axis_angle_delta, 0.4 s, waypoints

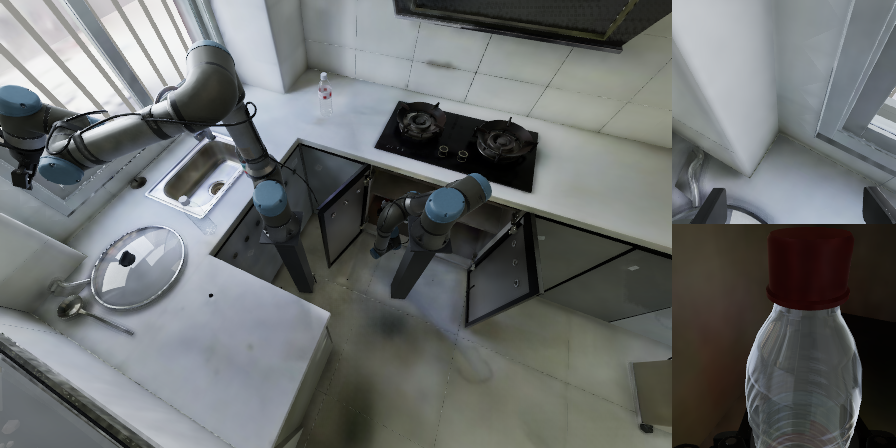R 548 -216 116, 90 6 -43, 7 -100 0, 56. L -77 987 1101, -11 63 -77, 98 18 0, 88. Camera -551 0 1698, 51 7 -86, 7 -100 -4

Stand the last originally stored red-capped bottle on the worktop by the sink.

right position: 0.0 0.1 -0.1; rotation: 0.03 -0.52 -0.85 0.1; gripper: 1.6
left rotation: -0.64 -0.77 0.06 0.1; gripper: 8.8
